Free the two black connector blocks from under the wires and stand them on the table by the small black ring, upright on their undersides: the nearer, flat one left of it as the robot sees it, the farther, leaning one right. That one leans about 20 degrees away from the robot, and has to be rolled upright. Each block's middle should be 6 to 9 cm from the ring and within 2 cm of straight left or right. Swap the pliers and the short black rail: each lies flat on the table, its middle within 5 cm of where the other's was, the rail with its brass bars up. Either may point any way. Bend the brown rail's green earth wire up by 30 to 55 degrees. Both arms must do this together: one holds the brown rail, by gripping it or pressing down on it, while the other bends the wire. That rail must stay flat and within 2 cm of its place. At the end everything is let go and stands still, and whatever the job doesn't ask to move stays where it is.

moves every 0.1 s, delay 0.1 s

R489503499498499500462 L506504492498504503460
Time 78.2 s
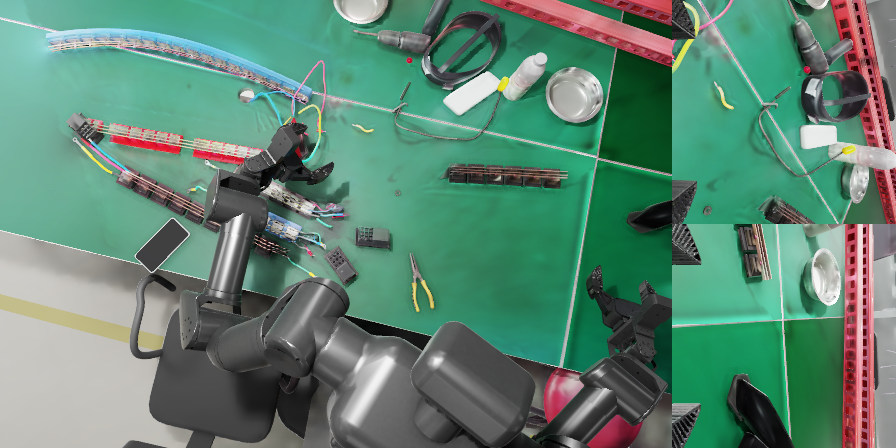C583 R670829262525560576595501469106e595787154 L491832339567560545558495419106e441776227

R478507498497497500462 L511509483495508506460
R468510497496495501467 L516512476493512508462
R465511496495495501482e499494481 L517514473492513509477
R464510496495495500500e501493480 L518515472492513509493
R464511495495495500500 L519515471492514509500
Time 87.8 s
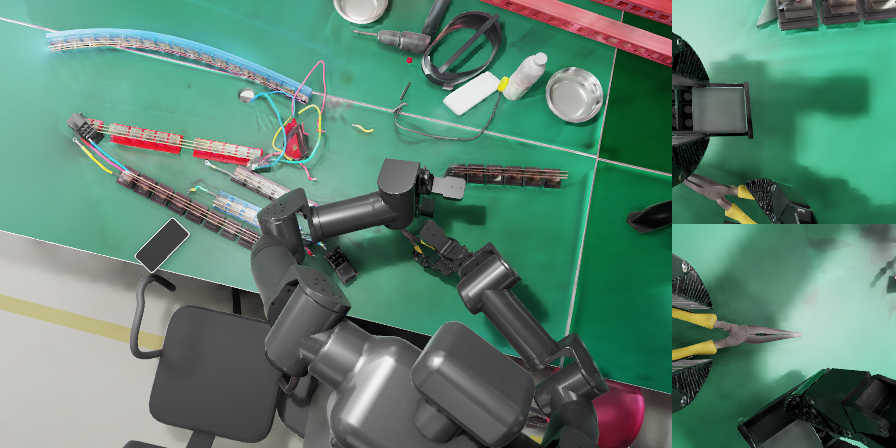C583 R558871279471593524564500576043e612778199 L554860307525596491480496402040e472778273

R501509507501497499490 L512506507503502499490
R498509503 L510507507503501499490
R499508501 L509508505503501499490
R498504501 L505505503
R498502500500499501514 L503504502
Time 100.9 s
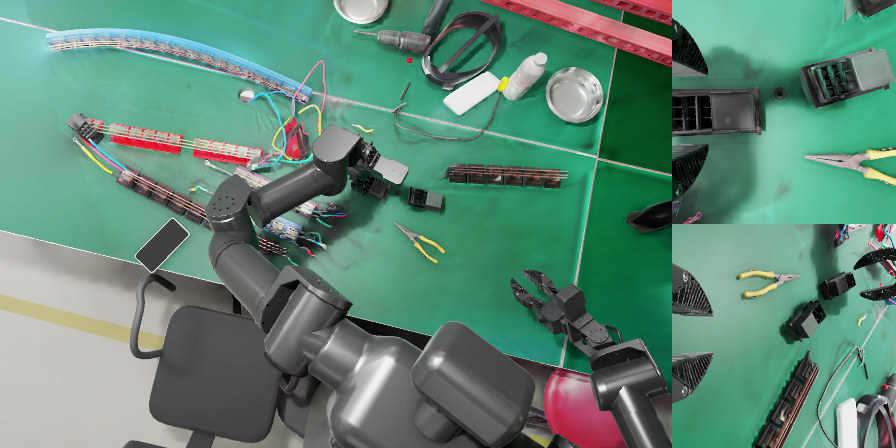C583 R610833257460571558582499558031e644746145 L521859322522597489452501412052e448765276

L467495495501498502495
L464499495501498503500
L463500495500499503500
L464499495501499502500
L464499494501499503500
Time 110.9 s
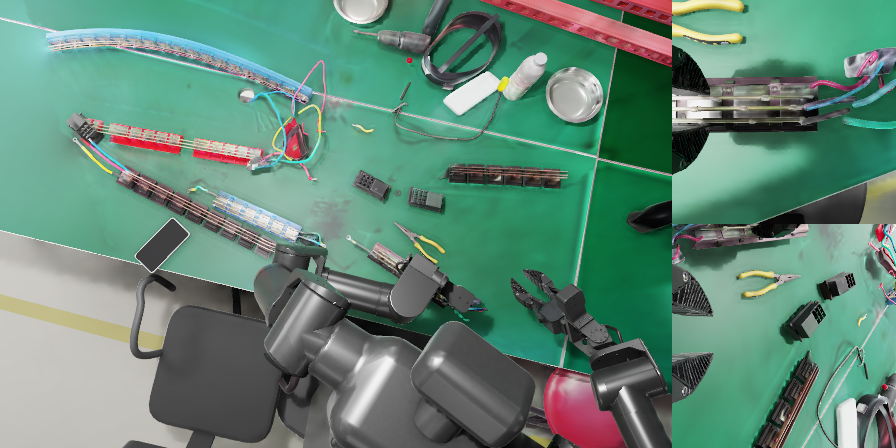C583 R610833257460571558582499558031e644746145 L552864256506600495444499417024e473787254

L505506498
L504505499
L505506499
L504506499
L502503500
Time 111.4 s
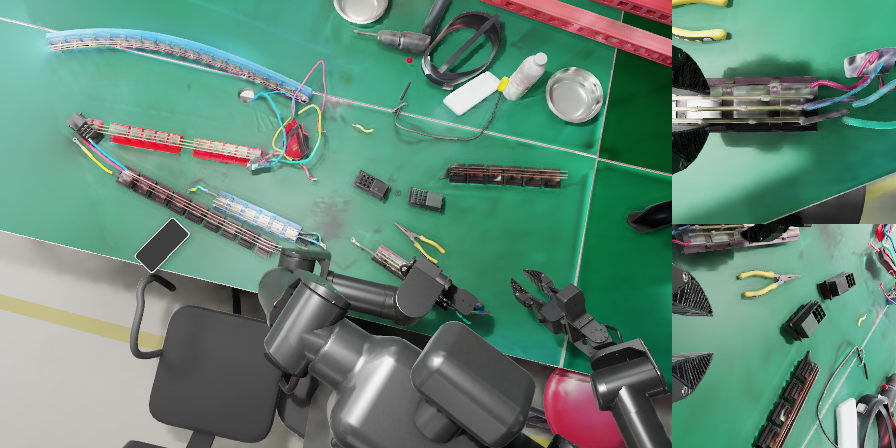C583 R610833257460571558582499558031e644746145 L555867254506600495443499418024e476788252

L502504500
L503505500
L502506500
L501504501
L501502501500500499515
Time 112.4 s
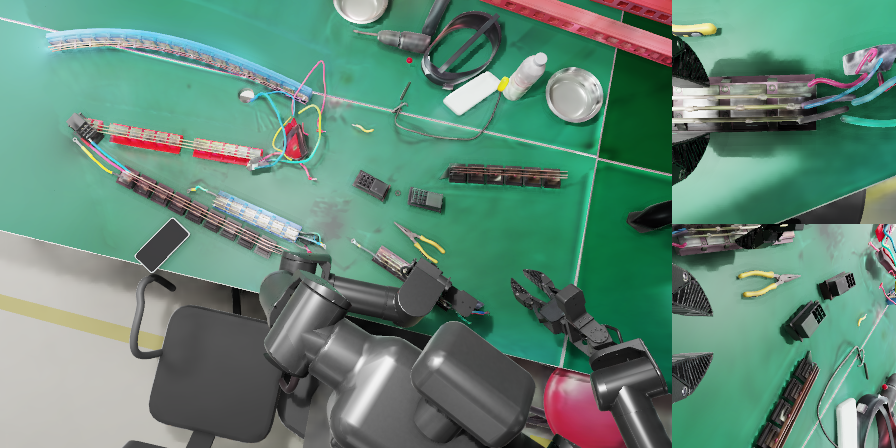C583 R610833257460571558582499558031e644746145 L556871254507600495443500418038e476788250

hold
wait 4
L499484501
L498468501
L502474511500501499529
L503488520500502499529
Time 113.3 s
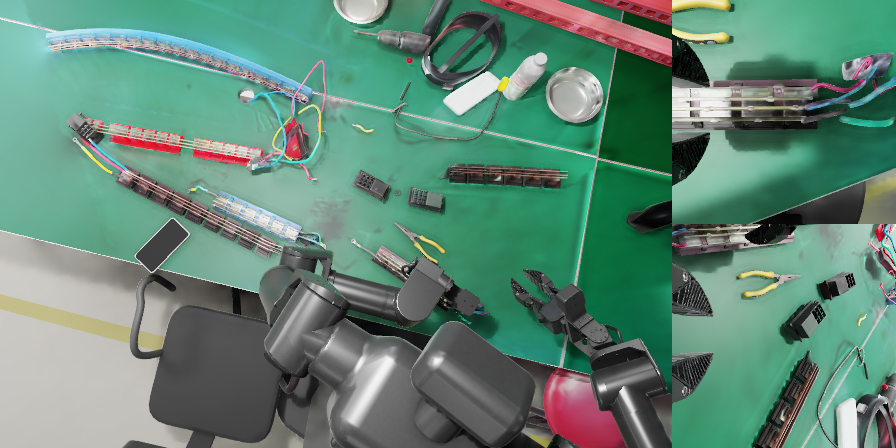C583 R610833257460571558582499558031e644746145 L555863255506600495444499417041e476787253

L502496525501502500521
L503498524501501500508
L503500522
L502501523501501501500
L502501521
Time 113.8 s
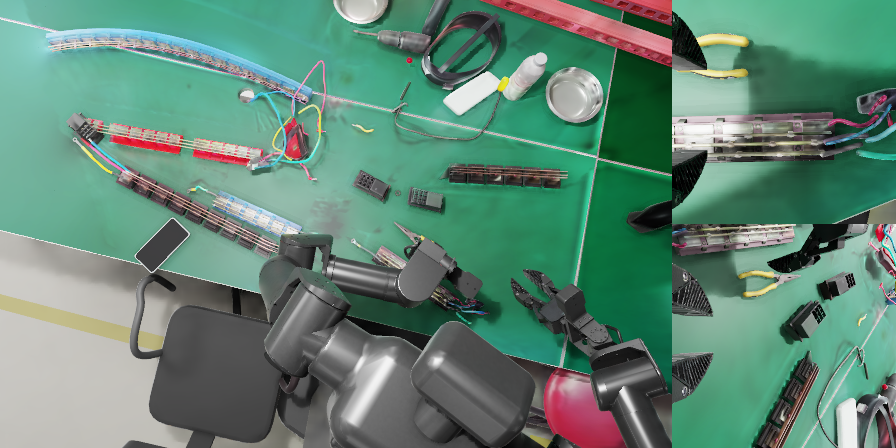C583 R610833257460571558582499558031e644746145 L556862267506600496442500419066e477785259

L502501520
L502501518501502500500
L502501518
L502502516
L502503515
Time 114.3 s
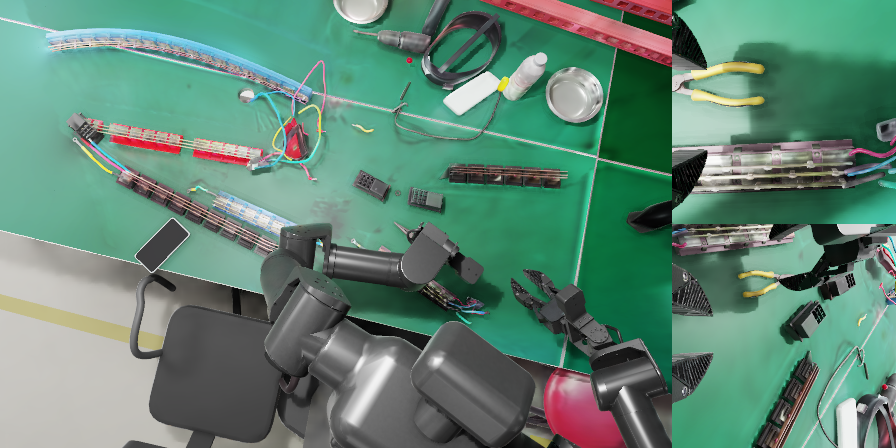C583 R610833257460571558582499558031e644746145 L557862274505600496441500420066e477784263

L501502510
L500503508
L501504507
L500504507
L501502505
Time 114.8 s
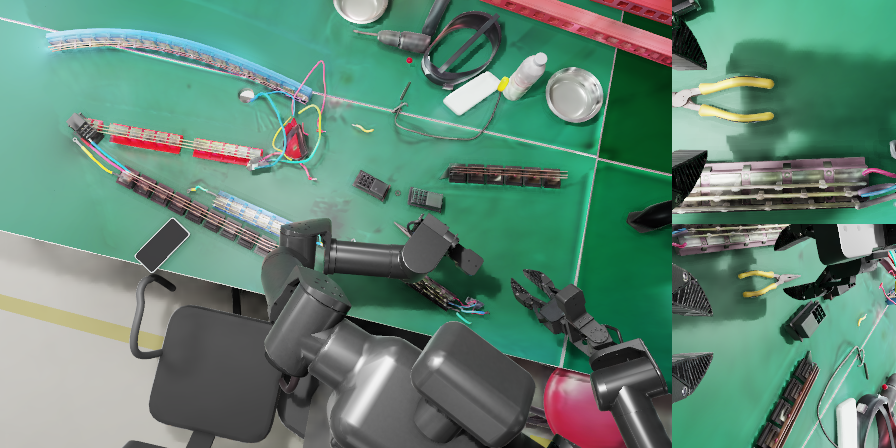C583 R610833257460571558582499558031e644746145 L557864279505600497441500420066e478784264

L501502504
L502503505500501500500
L502504505
L502502504
hold
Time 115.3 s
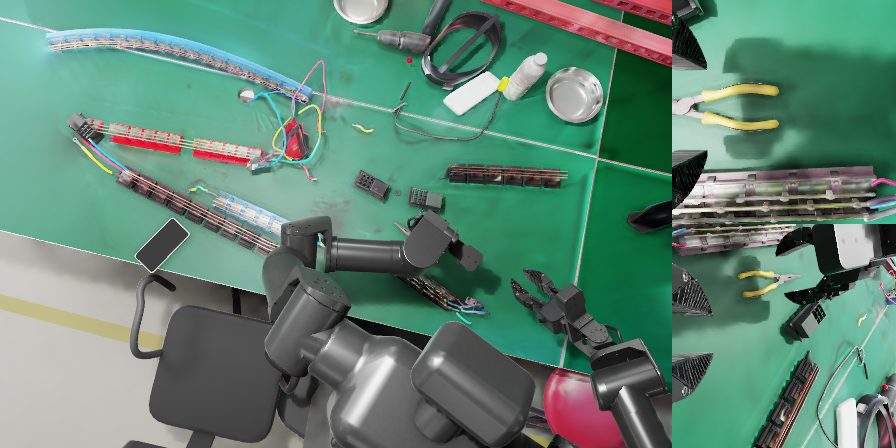C583 R610833257460571558582499558031e644746145 L558865281504600497440500420066e479784265

hold
hold
hold
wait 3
L500505500
L500509501501501501500
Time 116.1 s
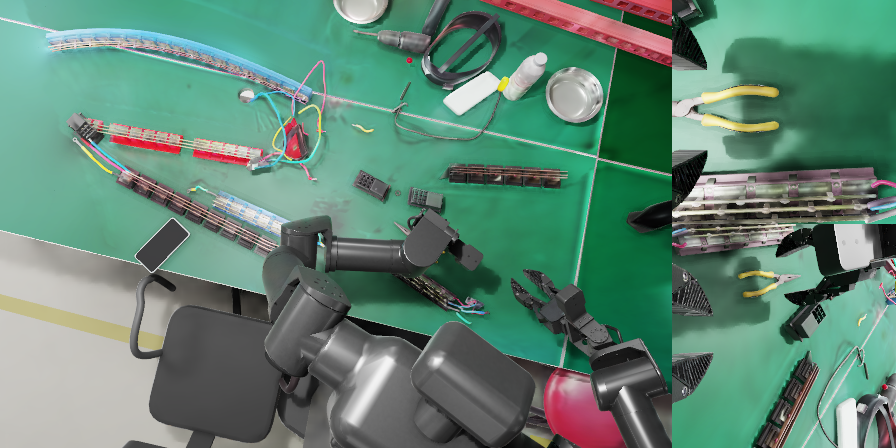C583 R610833257460571558582499558031e644746145 L558865282505600497440500420066e479784265

L499512500
L499513500
L498512500
L498512499
L499511498
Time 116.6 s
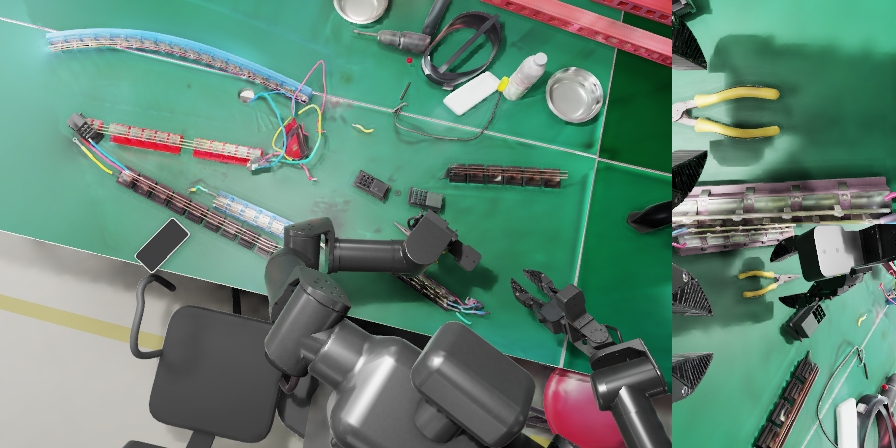C583 R610833257460571558582499558031e644746145 L558871283504600498439501421066e481784264

L499510498
L499508499
L499507498
L499507498
L499506498
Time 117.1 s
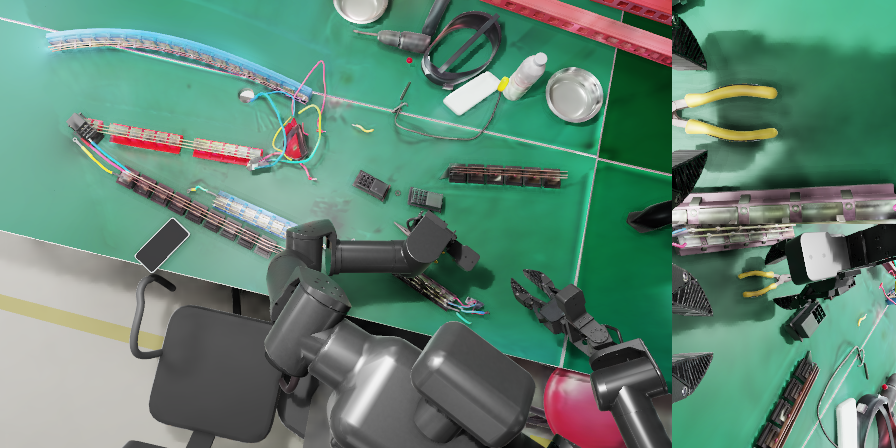C583 R610833257460571558582499558031e644746145 L558875282504600498439501421066e482785263

L499504499
L499504499
L499503498500500500460
L499503498500500500460
L499502498500500500460
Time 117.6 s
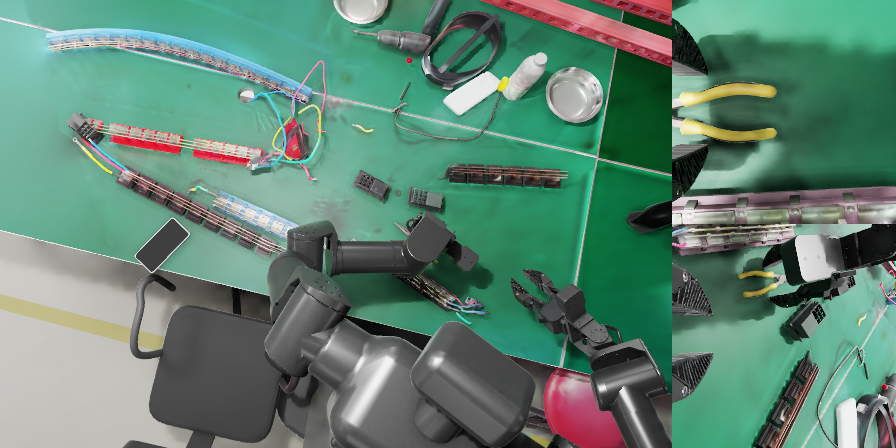C583 R610833257460571558582499558031e644746145 L558877282504600498439501421049e482785262

L499501499500500500461
L499501499500500500461
L499501499500500500461
R490502499501499501500 L492488502
R481505499501498502500 L484475505500499500490
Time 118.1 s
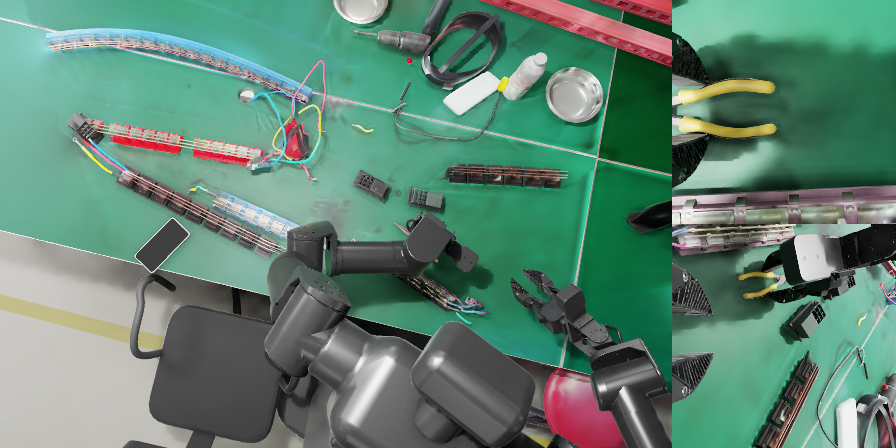C583 R610833257460571558582499558031e644746145 L558876282504600497439500421040e481785262

R482505498 L488481505
R477505499501498502500 L484489505500498500490
R470507499502497502500 L474490506499497500490
R461508497502497503500 L466494512500496501490
R462509497502497503500 L468497510500496500490
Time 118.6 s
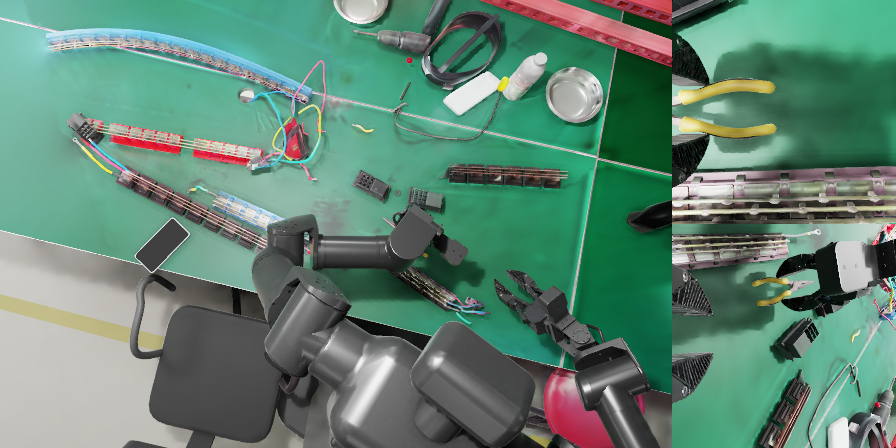C583 R599836256456568558579499561031e642750146 L548868286504600497442500419040e471782265

R461508497502496503500 L467499509500497500490
R462509498502497503500 L466499511500497500490
R462508498502497503500 L466499511500497500490
R462508497502497504500 L466499511500497500490
R463509497502497503500 L466500510500497500490
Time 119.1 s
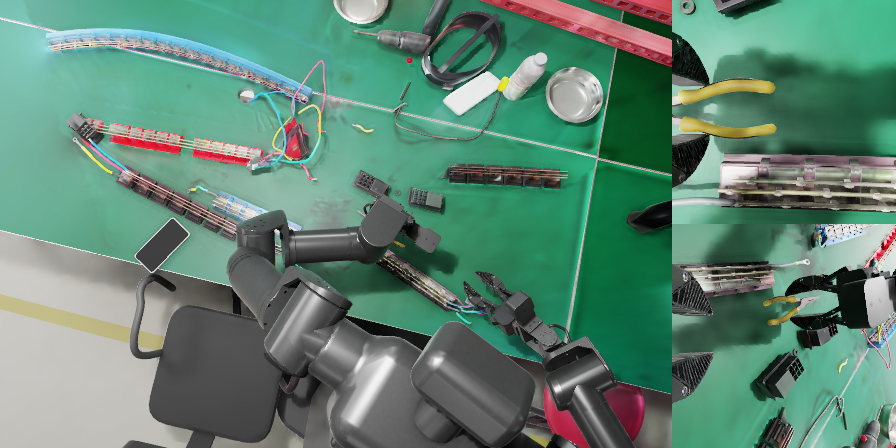C583 R581840256450564558576500565031e637758147 L531868291504600498446500416040e457777265

R464510497502497503500e483519500 L467500510500497500490
R462509497502497503500e482520500 L466499510500497501490
R464510497501497503500 L466499511500497501490
R464509497502497503500 L466499511500497500490
R464509497502497503500 L466499511
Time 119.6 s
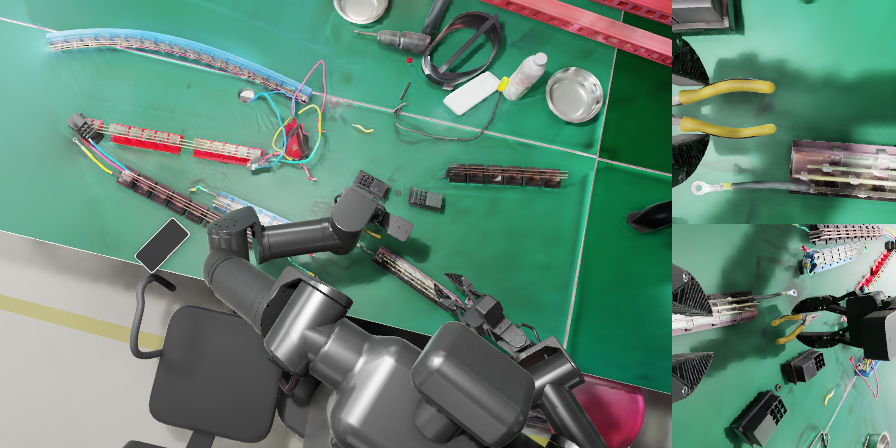C583 R563845255444560558572500569030e630767148 L515868297504600498451500413040e445770265

R463510496501497503500 L465499511500497500490
R463509497502497503500 L466499511500497500490
R463509497502497503500 L465499511500497501490
R463510497501497503500 L465500511500497501490
R464509497502497503500 L466500511500497501490
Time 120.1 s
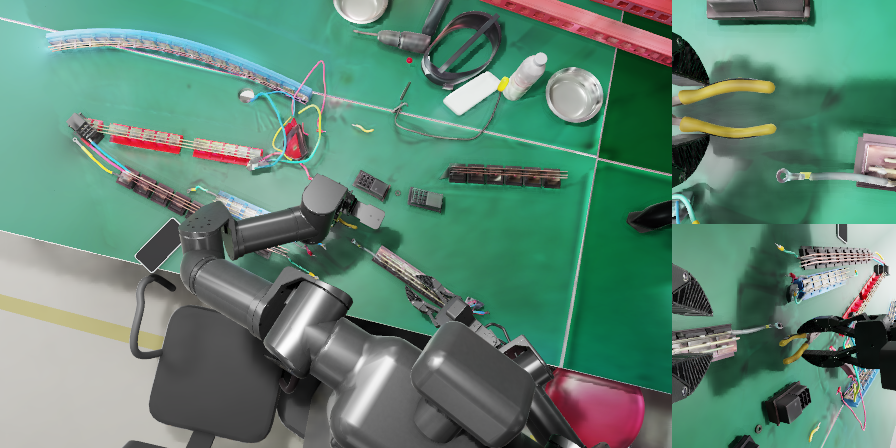C583 R546850253438555557568501573030e622774150 L498868302505600498456500410040e435762264

R464508497502497503500 L467500510e487487496
R465509496501497502500e477514503 L469500509500498501490e488488496
R465508498502498502500e477513503 L470500509500497501490
R468507498501498503500 L472500509500497501490
R471508497501498502500 L474500508
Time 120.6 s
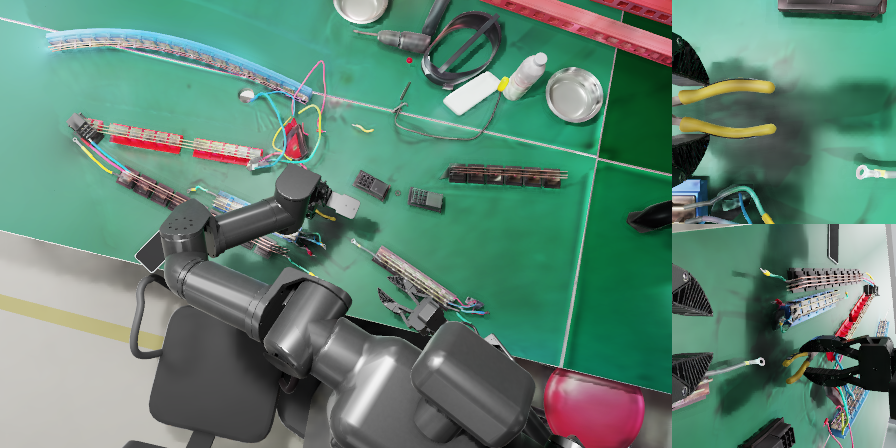C583 R528854253434550556564501576030e612781153 L483868307505600498460500408040e428755263

R473507498501498502500 L476500507500498500490
R474507498501498502500 L476500508
R476506498501498502500 L477501507500498501490
R477505498501498502500 L479501506
R478505498502498502500 L482503505500498501490
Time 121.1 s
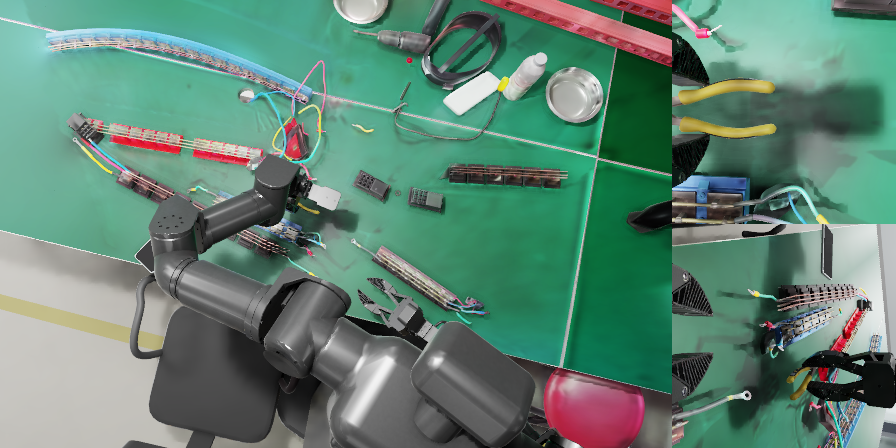C583 R516857252430547554562501579030e605784156 L472868311505600498463500407040e425749264

R478506498502498501500 L482504506
R479506498501498501500 L484506504
R480504499501498502500 L485508504500499500490
R482504500 L487509503
R484504500501498501500 L489510503500498500490
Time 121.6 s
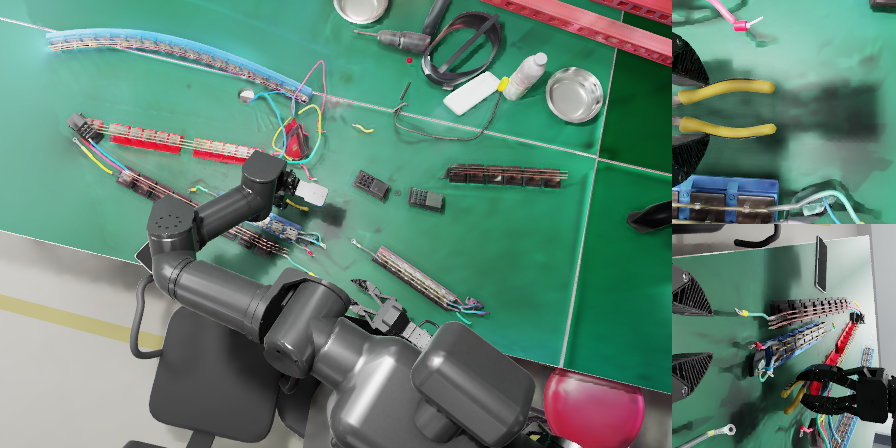C583 R506859251427544553559501581030e599787160 L465871313505600498465500406040e425749264

R483503501 L493510503
R485504501 L494510502
R490501501 L497506501
R492501501501499501500 L498505501
R492502501 L499505501
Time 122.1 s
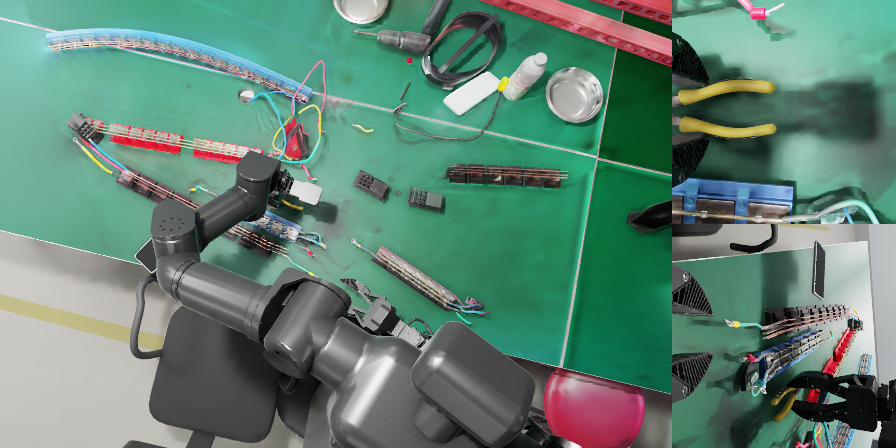C583 R500861251426542552558500582030e594788162 L462875314505600498467500406040e426751263

R491501501 L499505500
R492500502 L499503500500500500514
R492501502501499501500 L500501500500500500513
R492501501 L500501500500500501511
R494501501 L500501500500500501505
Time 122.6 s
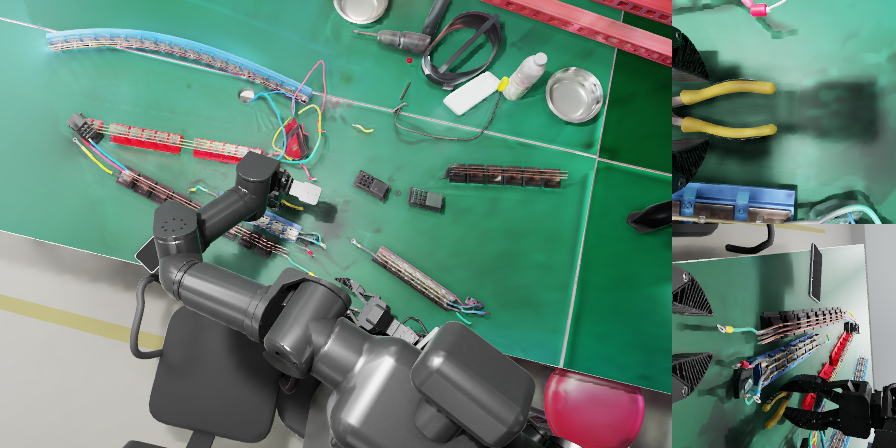C583 R496862252425541552557500582030e592789164 L461877315505600498467500406049e427753263

R496500501
R497500501
R498500501
R498499501
hold
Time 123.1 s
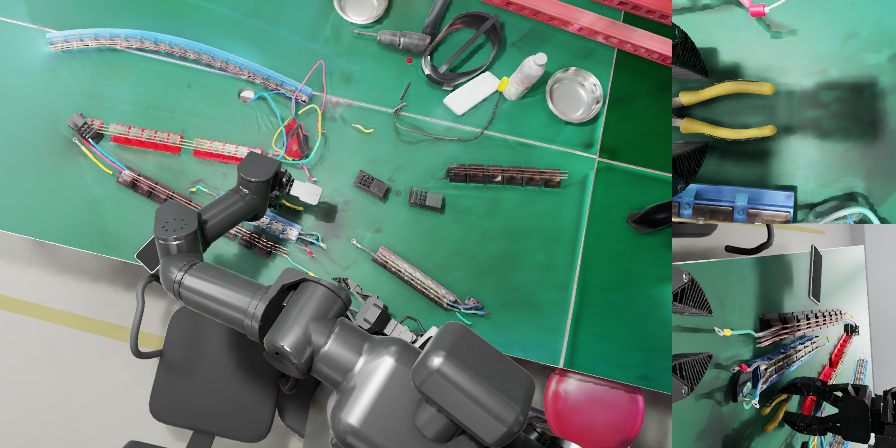C583 R495862252425541552557500582030e591789165 L461877315505600498467500406052e427752263

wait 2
L499484500
L499469501
L494464492500502498490
L491467478499503496490
L488480470498503498493
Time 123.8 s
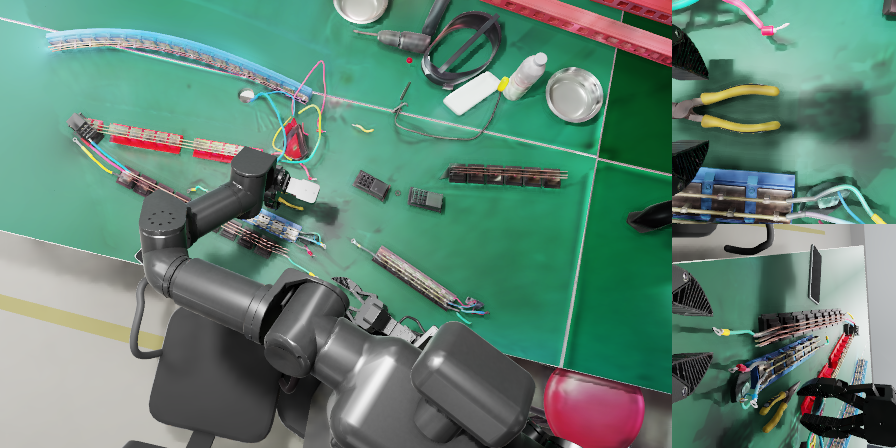C583 R494862252425541552557500582030e591789165 L460865313507600499467501406048e422742264

L490491470498503498500
L491495471498501498500
L491494475499501498500
L494494477
L493495479499500498500
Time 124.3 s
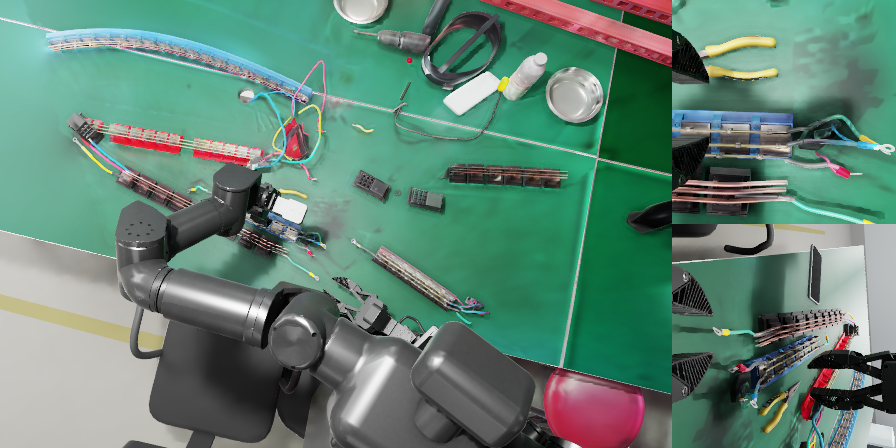C583 R494862252425541552557500582030e591789165 L456860300510599496463500407044e416732257

L495495480498501498500
L494495481
L495496483499501498500
L495497483499501497500
L495497484
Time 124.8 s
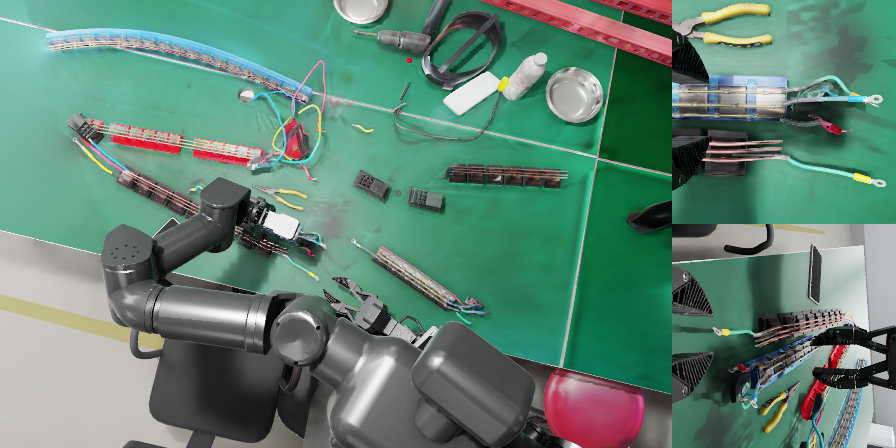C583 R494862252425541552557500582030e591789165 L453858290513599494462500407044e413730248

L495498485500501498500
L497499486
L496500488
L499500492
L500501494
